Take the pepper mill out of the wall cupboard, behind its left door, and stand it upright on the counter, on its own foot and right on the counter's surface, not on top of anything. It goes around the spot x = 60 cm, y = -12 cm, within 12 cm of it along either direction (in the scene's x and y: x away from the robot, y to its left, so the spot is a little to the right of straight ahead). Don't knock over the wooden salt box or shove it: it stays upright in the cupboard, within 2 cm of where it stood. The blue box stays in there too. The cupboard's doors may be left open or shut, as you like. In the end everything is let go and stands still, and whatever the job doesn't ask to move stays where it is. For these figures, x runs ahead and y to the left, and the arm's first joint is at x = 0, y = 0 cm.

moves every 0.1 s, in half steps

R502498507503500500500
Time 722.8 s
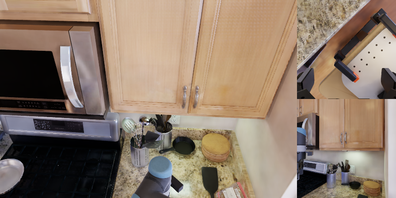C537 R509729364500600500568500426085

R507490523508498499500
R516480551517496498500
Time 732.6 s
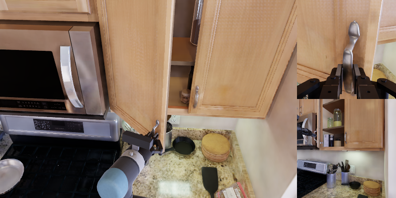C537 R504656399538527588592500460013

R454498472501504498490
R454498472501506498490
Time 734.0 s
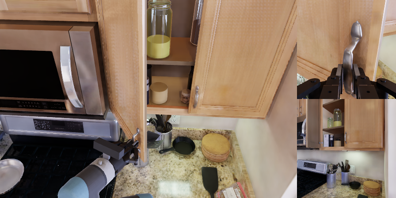C537 R486656390546526585588500452012

R453498482500508500490
R458498483502506501490
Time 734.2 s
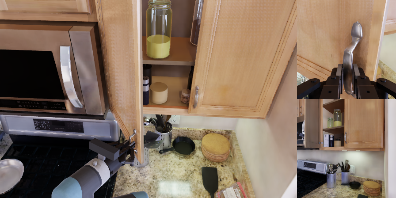C537 R484656389547526584587499451012

R469498488502504501514
R479498491502502501512
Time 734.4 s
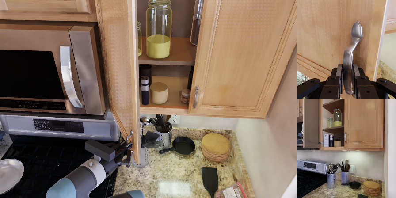C537 R481656388548526583587500450012

R489498494500502500512
R495498496500500500512
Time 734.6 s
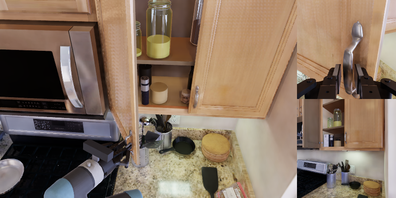C537 R480656388549526583586500449022

R498498496500500500505
hold
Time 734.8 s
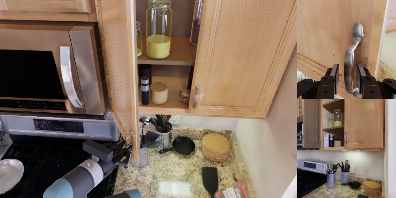C537 R480656388549526583586500449024

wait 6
R495500491
R487498480496500502500
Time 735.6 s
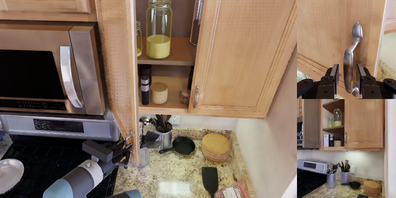C537 R480655387549526583586500450024

R482498471
R479496466495498504500
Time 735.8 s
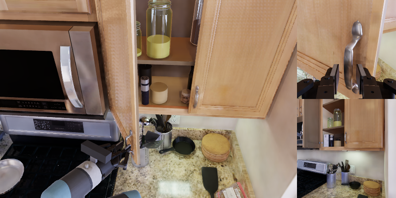C537 R479655386549527583586500450024

R482496468495498504500
R492492468492498504500
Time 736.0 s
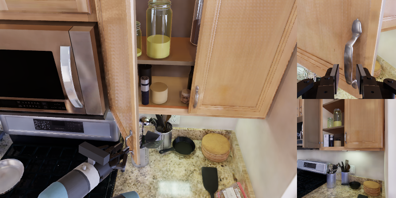C537 R478655384548528583587500450024

R501492466491498505500
R511490463488498506500
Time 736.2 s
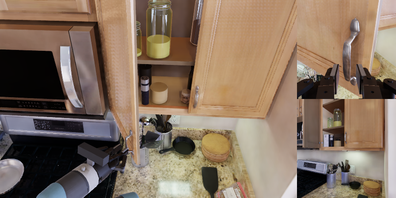C537 R477655382547530583587500450024

R516490459487498507500
R519490459487496507500
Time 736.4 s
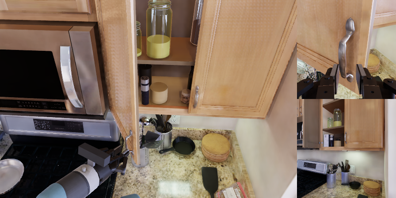C537 R478654380547533582587500451024

R527488465489496507500
R534488473491496505500
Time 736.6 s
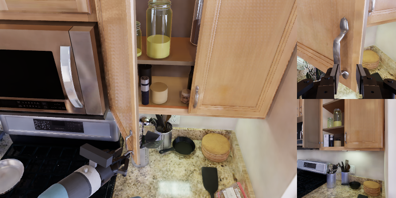C537 R480653377545536582588500452024

R539488479492494504500
R542488485492494504500
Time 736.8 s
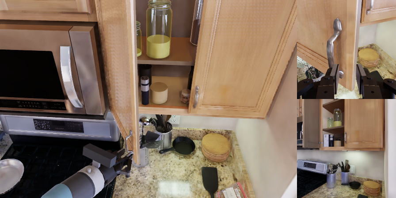C537 R482653375544538581588500453024

R545486487492494504500
R545486487495494504500
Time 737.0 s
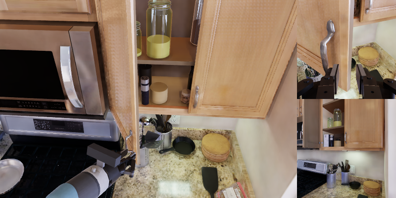C537 R484652375542540581589500454024

R545486487495494504500
R543488487495494504500
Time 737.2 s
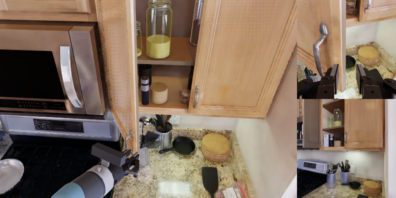C537 R487651374541541581589500455024

R544488496496494502500
R542490505497492500500
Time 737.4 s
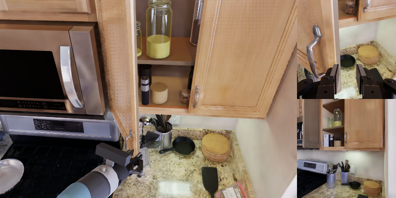C537 R490651373540542582590500456024

R544490511500492500500
R545490517500490500500
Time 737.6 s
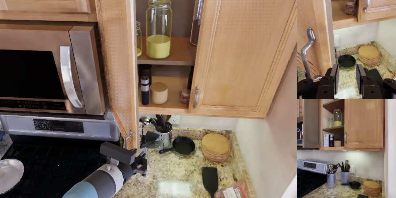C537 R492650374538542582591500458024

R545490520500490500500
R545492520500490500500
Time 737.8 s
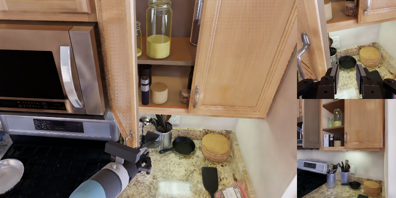C537 R495649375536542583592500460024

R545494520500490500500
R545494520500490500500
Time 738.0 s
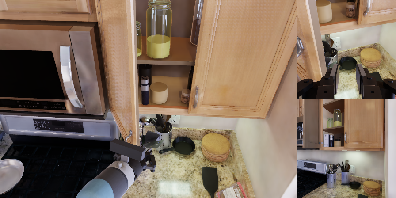C537 R498648376535542584592501462024

R544494521501490498519
R544494524501490498519
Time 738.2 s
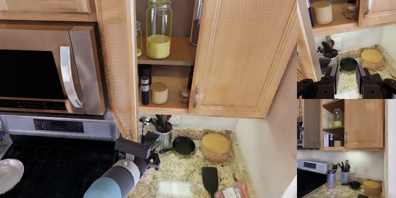C537 R499648377533542584593501463024

R543494526502490497519
R542494527504490498519
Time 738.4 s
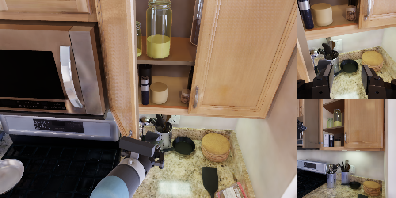C537 R503647379531541586594500466040

R542494527504490498506
R544494529504490498500
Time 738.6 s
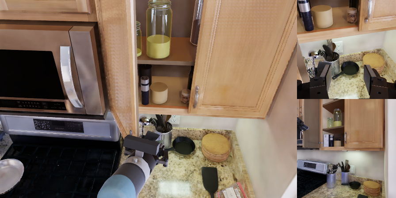C537 R504647380530540586594500467042

R544494529505490496500
R542494527507490498500
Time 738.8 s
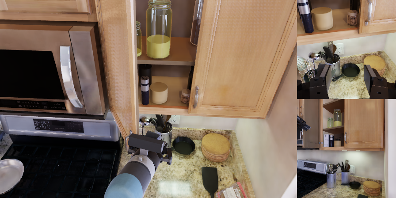C537 R507646382528539588595500470043

R531496522504492498500
R530490520504492498519
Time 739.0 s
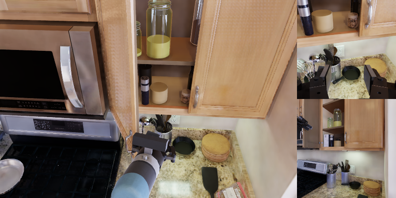C537 R509645383526538589596500472043

R530486520504490498519
R531480522506490499519
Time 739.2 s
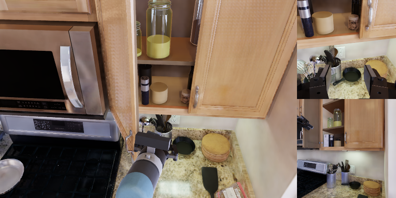C537 R511645384525537590596500473049

R534476524506488499519
R536474525506488499506
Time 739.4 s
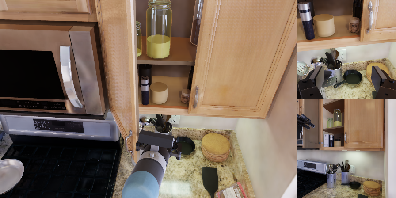C537 R513643385523536591597500476062

R536472525506488499500
R537472524506488499500
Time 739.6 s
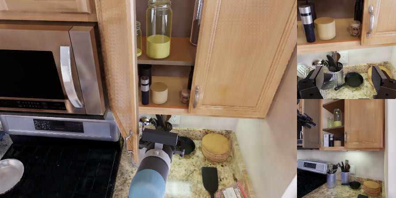C537 R514641387520534592598500478062

R537472524506488499500
R529480518504492498500
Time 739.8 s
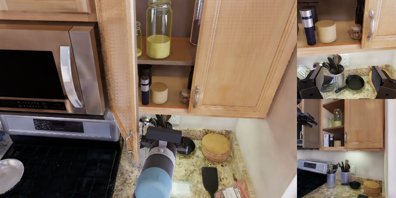C537 R516640388518533593598500481062

R522488514503494500500
R514494508
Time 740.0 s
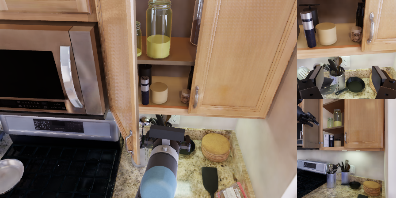C537 R517639389517532593598500482062

R511498506
R508500503
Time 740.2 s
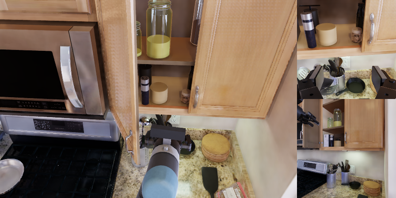C537 R518638389516532593598500483062

R508500503
R505500504
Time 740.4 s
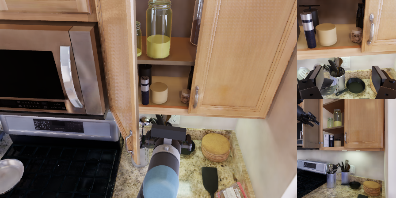C537 R518638389516532593599500483062

R503500502
hold
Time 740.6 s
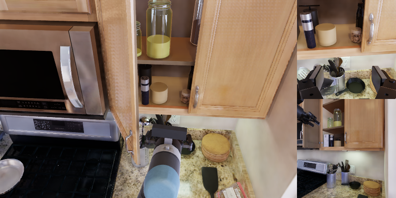C537 R519638389516532593599500483062

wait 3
R499498507498498499500
R501490528497492500500
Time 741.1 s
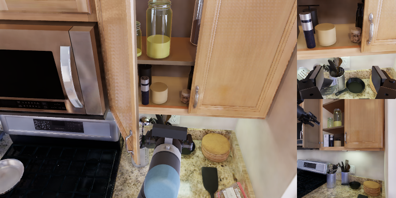C537 R519638390516533593599500483062

R503480565496482499500
R504472609493470499500
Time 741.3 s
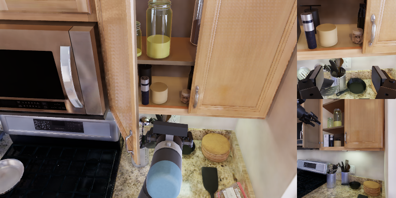C537 R519638391515533593599500484062

R499472658490460500500
R489480704487450500500
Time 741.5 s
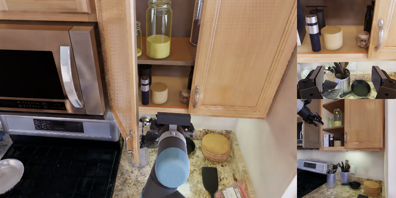C537 R519636398509535593600500491062

R471496743486444499500
R449520772486440499500
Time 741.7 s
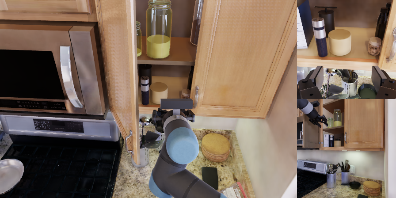C537 R519634415496538592600500505062

R452526716488452499500
R433546721491452498500
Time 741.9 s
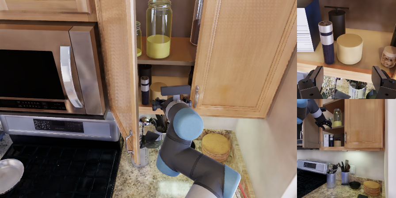C537 R516635427487540591599500514062

R416564716491454498500
R403576713491454498500
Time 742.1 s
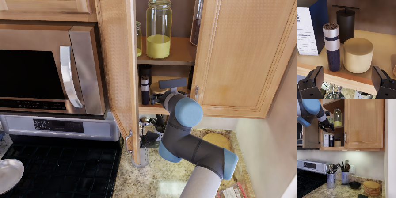C537 R513638439479542588597500523062

R399580695491458498500
R413568652494468498500
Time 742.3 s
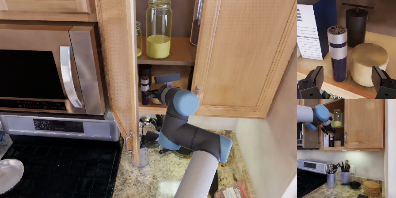C537 R507643452471544585595500532062

R437550601496478499500
R460530558498488499500
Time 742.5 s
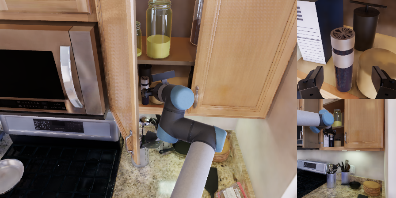C537 R501647462465545582592500539062

R478516528498494499500
R489508514
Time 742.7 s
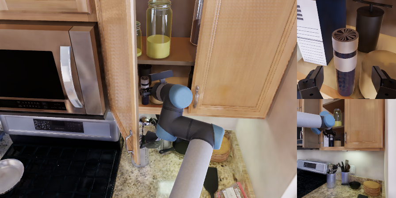C537 R500648464464545582592500540062

R495502506
R498502503
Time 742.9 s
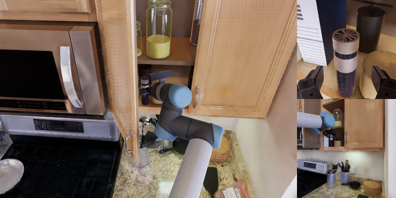C537 R499649465464546581592500540062

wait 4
R495504509
R490508520
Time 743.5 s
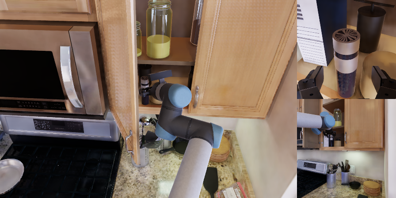C537 R499649465464546581591500540062

R484512528
R481514534
